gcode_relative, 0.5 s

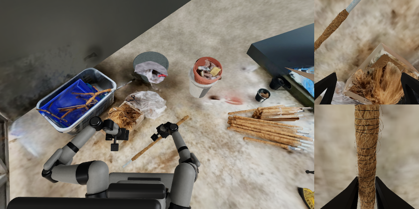R 493 -114 74, -2 3 -100, 75 67 1, 22. L 367 172 288, 2 -1 -100, -2 100 -1, 89. Camera -91 -50 1376, 56 -1 -83, 2 -100 3

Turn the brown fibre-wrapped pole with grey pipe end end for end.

T1 G91 G1 X15.0 Y-30.1 Z45.0 A4.4 B4.1 C-18.4 S0.0
